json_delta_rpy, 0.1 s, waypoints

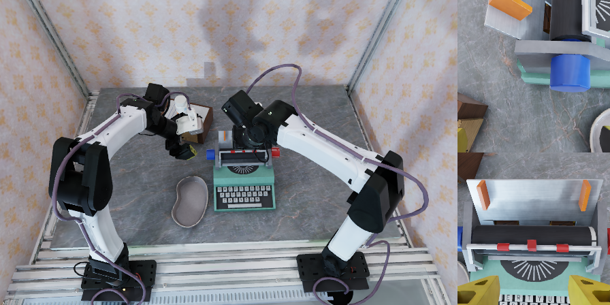R 315 -70 216, 49 4 -87, 2 -100 -4, 42. L 371 99 144, 12 -63 -77, -99 -9 -8, 81. Camera -161 14 866, 56 -3 -83, -4 -100 1

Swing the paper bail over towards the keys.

{"right": {"position": {"x": 0.5, "y": 2.8, "z": -9.9}, "rotation": {"roll": -1.3, "pitch": -1.1, "yaw": -1.4}, "grip": 0.45}, "left": {"position": {"x": -12.2, "y": -11.2, "z": 2.0}, "rotation": {"roll": -0.9, "pitch": 3.9, "yaw": -4.1}, "grip": 0.86}}
